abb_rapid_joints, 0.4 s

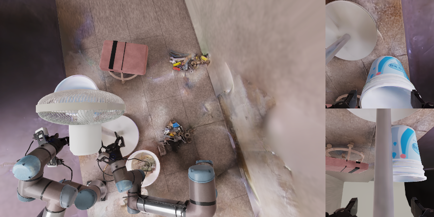R joints -1 -110 -106 1 30 31, 375 239 347, 88 39 -28, -41 91 -1, 88. L joints 71 -126 112 -103 -82 -15, 379 437 420, 48 -2 -88, 1 100 -1, 88. Camera 304 -6 1363, 22 -8 -97, -2 -100 8
T_ROB_R: MoveAbsJ [-0.9,-110.1,-105.6,0.9,29.7,31.1], vmax, fine, tool0;
T_ROB_R: g_MoveTo 87.6;
T_ROB_L: MoveAbsJ [71.5,-125.8,112.0,-103.3,-82.2,-15.2], vmax, fine, tool0;
T_ROB_L: g_MoveTo 87.6;

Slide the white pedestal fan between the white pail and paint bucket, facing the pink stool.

T_ROB_R: MoveAbsJ [2.7,-106.4,-109.9,-2.4,26.7,35.6], vmax, fine, tool0;
T_ROB_R: g_MoveTo 87.5;
